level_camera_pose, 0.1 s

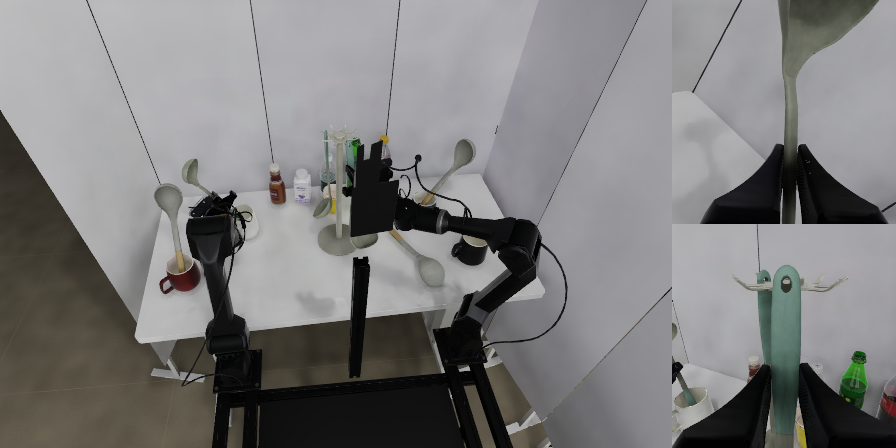R 44 691 883, -53 3 85, 85 -1 53, 19. L -394 898 1003, -42 6 91, 72 -59 37, 9. Camera 1044, 0 71 70, 100 0 0
R511673471447503585585499553019 L402724501458506591572441537009

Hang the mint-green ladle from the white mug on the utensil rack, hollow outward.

R510673473447497585585499553000 L402724501458506591572441537000
